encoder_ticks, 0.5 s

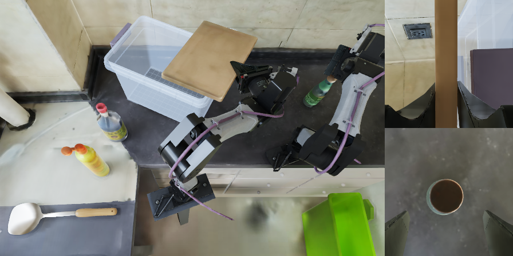R joints -51 50 53 -42 -2 -2, 166 -427 207, 51 -57 -64, -74 -67 0, 66. L joints -72 87 58 15 -68 76, 270 -51 281, 99 -6 -9, -9 0 -100, 15. Camera -168 275 895, 40 -17 -90, -35 -94 2
1469,2616,2649,1565,2024,2025,66,1228,3035,2709,2216,1271,2916,15

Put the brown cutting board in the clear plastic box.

1469,2616,2649,1565,2024,2025,66,1228,3021,2742,2223,1239,2953,0
